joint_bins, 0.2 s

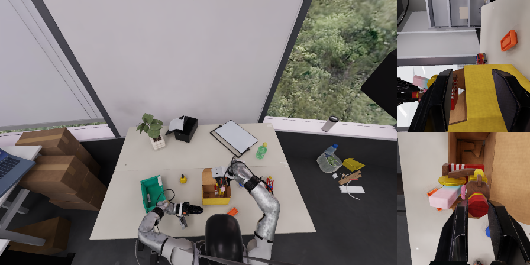R joints -133 -43 105 26 55 35 83, 313 -38 226, -2 25 -97, 99 11 1, 17. L joints -46 72 -61 6 63 -57 55, 203 73 111, 0 -100 -2, -1 2 -100, 38. Camera -57 70 1039, 65 3 -76, 3 -100 -1

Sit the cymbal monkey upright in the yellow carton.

127 138 143 144 138 111 132 0 128 128 128 128 128 128 128 112
